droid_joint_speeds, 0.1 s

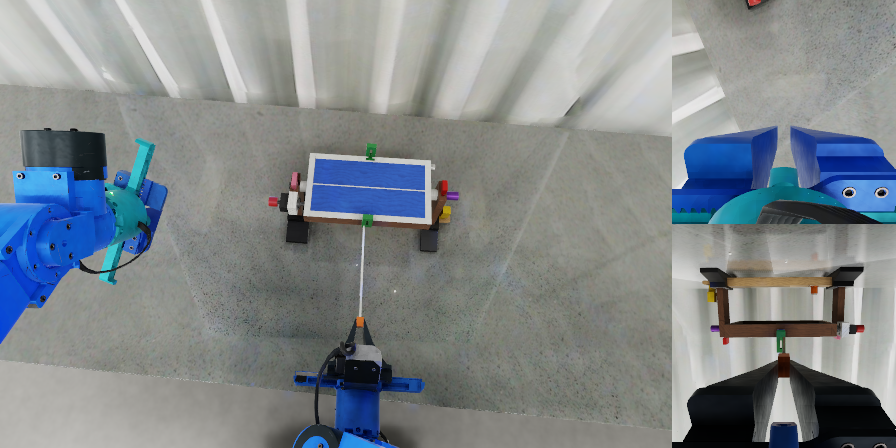R joints 74 125 21 70 70 34, 237 -32 120, 98 -2 -21, 2 100 1, 9. L joints 1 84 58 -32 1 -69, 368 243 233, 52 -2 -85, -80 34 -50, 11. Camera 138 -2 750, 38 2 -92, 4 -100 0

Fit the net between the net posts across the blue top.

[0.00, -0.02, 0.01, -0.02, -0.01, -0.01, 1.00, 0.00, 0.00, 0.00, 0.01, 0.00, 0.00, 0.88]
